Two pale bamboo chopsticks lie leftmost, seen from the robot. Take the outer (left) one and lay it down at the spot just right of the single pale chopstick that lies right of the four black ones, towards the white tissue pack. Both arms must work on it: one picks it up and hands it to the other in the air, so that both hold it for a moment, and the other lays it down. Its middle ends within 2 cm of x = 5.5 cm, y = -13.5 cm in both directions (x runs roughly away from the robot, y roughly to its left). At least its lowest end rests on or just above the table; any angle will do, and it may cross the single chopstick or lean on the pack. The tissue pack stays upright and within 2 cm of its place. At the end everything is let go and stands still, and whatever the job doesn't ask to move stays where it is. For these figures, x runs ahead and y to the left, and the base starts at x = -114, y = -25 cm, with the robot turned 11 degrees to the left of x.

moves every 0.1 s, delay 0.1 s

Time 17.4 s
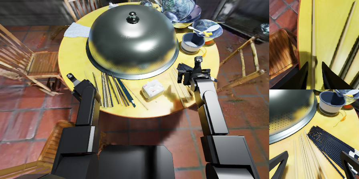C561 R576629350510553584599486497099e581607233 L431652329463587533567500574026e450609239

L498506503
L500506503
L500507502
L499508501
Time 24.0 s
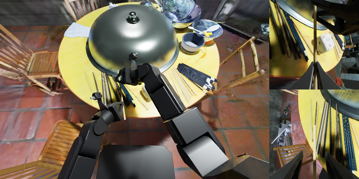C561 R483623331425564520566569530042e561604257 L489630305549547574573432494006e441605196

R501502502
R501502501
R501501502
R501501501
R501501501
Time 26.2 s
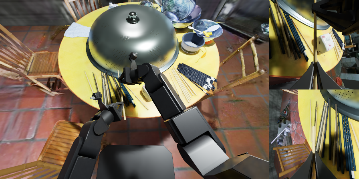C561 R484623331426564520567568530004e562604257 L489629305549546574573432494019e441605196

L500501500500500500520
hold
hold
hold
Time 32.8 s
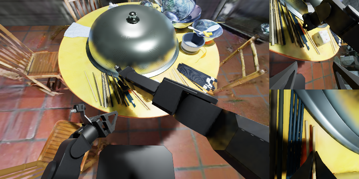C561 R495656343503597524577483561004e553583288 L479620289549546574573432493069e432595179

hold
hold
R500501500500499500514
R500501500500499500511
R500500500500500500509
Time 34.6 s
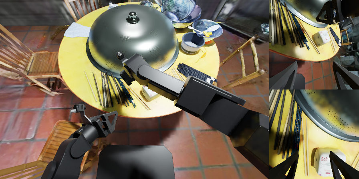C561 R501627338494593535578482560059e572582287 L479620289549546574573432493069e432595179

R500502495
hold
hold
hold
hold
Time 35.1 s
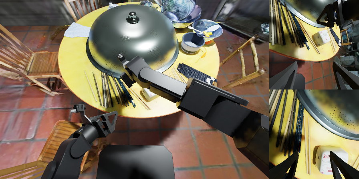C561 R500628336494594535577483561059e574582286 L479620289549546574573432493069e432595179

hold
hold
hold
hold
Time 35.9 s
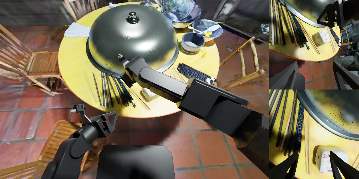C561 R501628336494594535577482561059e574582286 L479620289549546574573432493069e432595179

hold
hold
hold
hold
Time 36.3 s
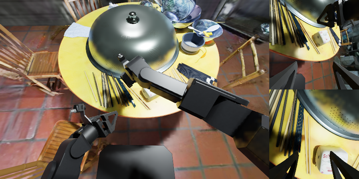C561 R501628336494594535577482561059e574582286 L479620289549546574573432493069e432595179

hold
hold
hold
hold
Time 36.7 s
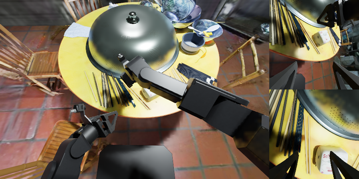C561 R501628336494594535577482561059e574582286 L479620289549546574573432493069e432595179

done
